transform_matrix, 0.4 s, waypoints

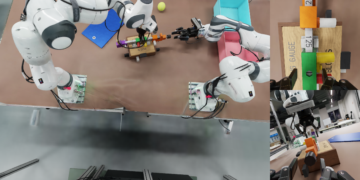R 412 -261 112, -25 97 2, 92 24 -32, 47. L 345 -2 132, 1 2 -100, -97 -24 -1, 51. Camera -246 9 1035, 22 1 -98, 6 -100 0
right matrix: 0.312 0.917 -0.249 0.412 0.059 0.243 0.968 -0.261 0.948 -0.317 0.021 0.112; gripper: 0.047
left matrix: 0.241 -0.970 0.009 0.345 -0.970 -0.241 0.015 -0.002 -0.013 -0.012 -1.000 0.132; gripper: 0.051

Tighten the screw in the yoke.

right gripper: 0.046
left matrix: 0.243 -0.970 0.001 0.347 -0.970 -0.243 0.009 -0.007 -0.009 -0.003 -1.000 0.132; gripper: 0.052
